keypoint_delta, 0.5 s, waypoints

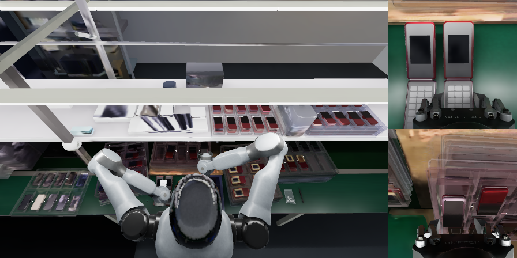R 77 1053 648, 0 69 72, -100 2 -1, 60. L -183 1267 427, 0 94 34, 100 1 0, 53. Camera 1282, 0 77 63, 100 0 0

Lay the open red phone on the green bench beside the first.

R501513519496501500505501501 L499500500484500500517500500
